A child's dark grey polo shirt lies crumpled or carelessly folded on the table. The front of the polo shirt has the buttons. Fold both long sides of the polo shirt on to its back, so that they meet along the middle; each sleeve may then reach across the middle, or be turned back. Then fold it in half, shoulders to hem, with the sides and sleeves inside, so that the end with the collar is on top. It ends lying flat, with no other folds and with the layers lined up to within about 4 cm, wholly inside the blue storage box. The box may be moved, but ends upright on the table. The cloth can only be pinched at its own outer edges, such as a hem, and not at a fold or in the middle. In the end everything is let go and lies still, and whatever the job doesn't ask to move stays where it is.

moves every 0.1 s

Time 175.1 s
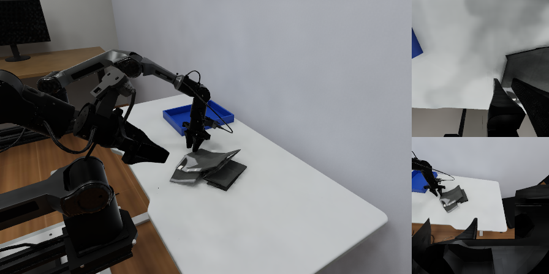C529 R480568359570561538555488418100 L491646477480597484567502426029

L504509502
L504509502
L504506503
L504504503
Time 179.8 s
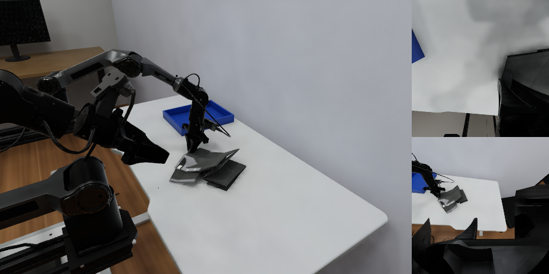C529 R480568358570561536554488416100 L490647477480598493561507421011

R504499495501505500500 L506451494516519492490
R504499496501505500500 L510444494516519490490
R505498496501506500500 L511443494516519490490
R506498495500506499500 L510445492516519491490
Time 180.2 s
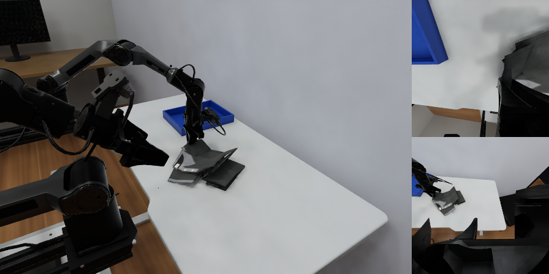C529 R481568357572561534550489414100 L490637475485598511545517412011

R506498495500506499500 L511447488515519490490
R506497496500505499500 L511448485513520488490
R506497496500505499500 L513450481511520487490
R506497496500505499500 L514451478509521486490
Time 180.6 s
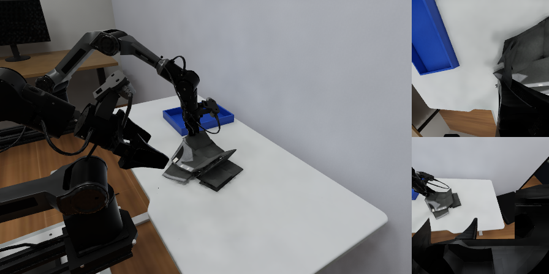C529 R482567355574561529543489410100 L492624470500596529524528407011

R506497495500505499500 L515452475508522486490
R506497495500505499500 L515452473507522486490
R506497495500505499500 L515452473507523486490
R506498495500506499500 L514451472507523485490
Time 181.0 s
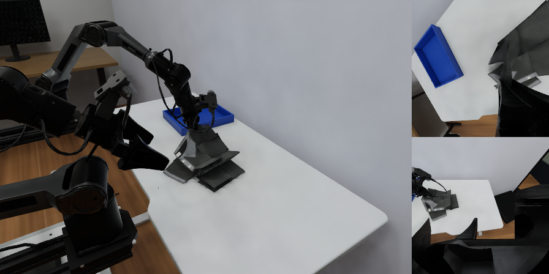C529 R483567354576560525539489408100 L495614463518592534505534406011

R506498495500506499500 L514451472507523485490
R506498495500506499500 L514451472507522485490
R506497495500505499500 L514450472507522485490
R506497495500505499500 L513450472507522485490
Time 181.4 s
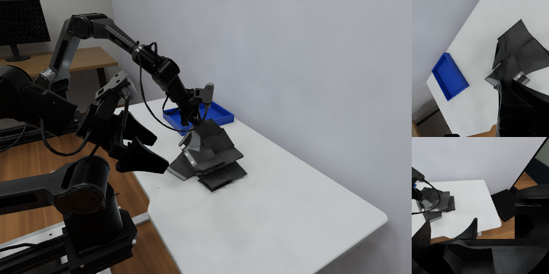C529 R484567352577560520533490406100 L498605455535587535489541409011

R506497495500505499500 L513450471507523486490
R506497494500505499500 L513449470507523486490
R506498494500505499500 L512449470507523486490
R505498494500506499500 L511449470506523485490
